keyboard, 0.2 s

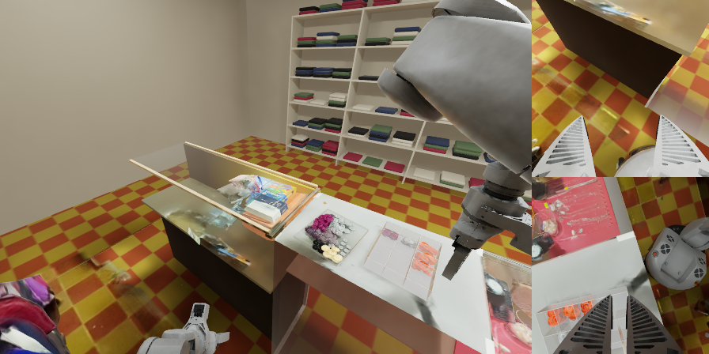R 475 481 361, 0 100 0, -82 0 -57, 24. L -198 858 384, 0 87 49, 100 1 -2, 119. Base. Head 0 30. Camera 610, 0 49 87, 100 0 0

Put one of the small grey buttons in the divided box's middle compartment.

R> x1 B 10 -2 0.8
